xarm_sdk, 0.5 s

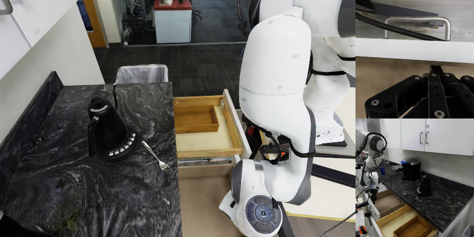R 229 337 108, -17 -19 -97, -15 97 -16, 1. Camera 451 528 847, 5 -67 -74, -100 -8 0
arm.set_servo_cartesian([228.5, 337.3, 107.8, -170.3, -11.5, -173.0])
arm.set_gripper_position(6)

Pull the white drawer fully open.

arm.set_servo_cartesian([192.6, 330.1, 115.8, -171.8, -13.8, -172.0])
arm.set_gripper_position(0)
